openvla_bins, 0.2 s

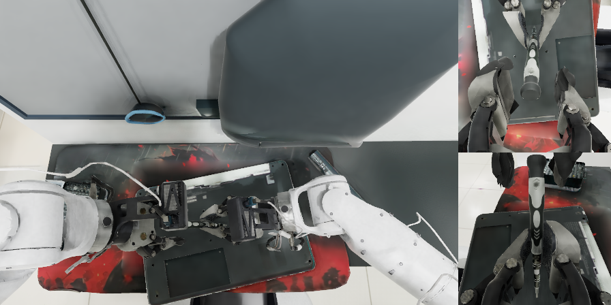R -49 141 614, -97 18 16, -12 -94 33, 12. L -95 136 574, 64 18 75, 11 94 -32, 40. Camera 760, -1 -33 -94

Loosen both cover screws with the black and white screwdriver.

128 128 128 128 128 128 0 132 129 132 127 129 128 76
